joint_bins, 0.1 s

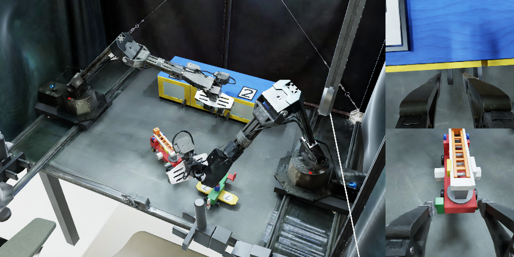R joints 44 24 26 98 -63 -44, -158 -43 76, 47 76 -45, 85 -53 0, 58. L joints 9 45 -29 28 70 -88, 179 -69 51, 46 -3 -89, -4 -100 2, 28. Camera -963 -468 1076, 67 30 -68, 41 -91 0

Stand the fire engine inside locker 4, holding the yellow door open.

128 128 128 128 128 128 63 128 128 128 128 128 128 108
